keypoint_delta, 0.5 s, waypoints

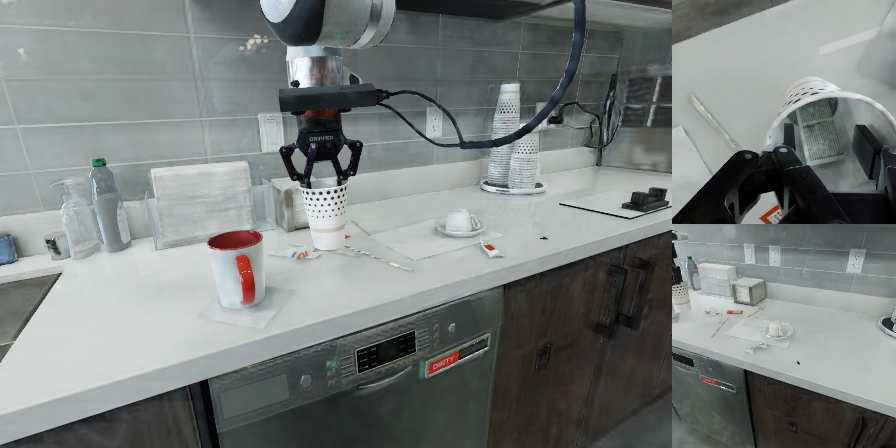R -24 140 588, 3 100 0, -100 3 -9, 47. Camera 310, -1 31 95, 100 4 0

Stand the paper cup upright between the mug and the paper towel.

R530545501498503500489499499
